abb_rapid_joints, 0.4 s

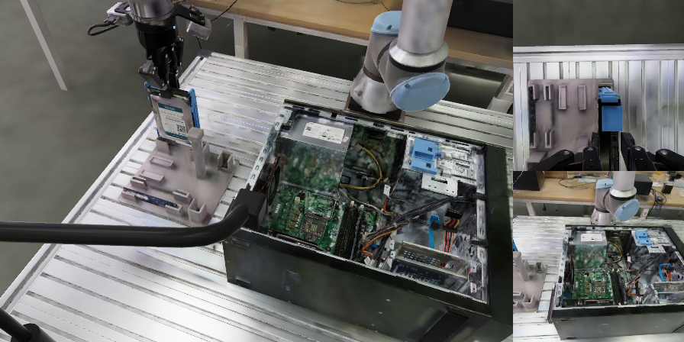R joints 26 -82 102 -110 -89 -153, 359 -418 203, 0 0 -100, -100 0 0, 26. Camera 929 -8 721, -61 -23 -76, -35 94 0
MoveAbsJ [25.9,-81.7,101.6,-110.0,-88.6,-153.1], vmax, fine, tool0;
g_MoveTo 26.2;

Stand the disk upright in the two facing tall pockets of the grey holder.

MoveAbsJ [25.9,-81.1,102.3,-111.3,-88.6,-153.1], vmax, fine, tool0;
g_MoveTo 0.0;
